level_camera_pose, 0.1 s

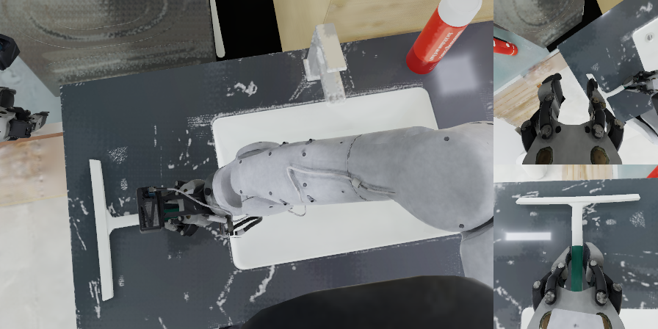R -152 904 160, -74 67 -11, -16 -1 99, 22. L -340 729 289, 18 86 47, 94 -1 -35, 44. Camera 928, 0 96 27, 100 0 0
R462726290426567489484499599022 L415682322518586547594499465044

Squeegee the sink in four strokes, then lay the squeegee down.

R462726290426566489485499599000 L415682322518586547594499465045
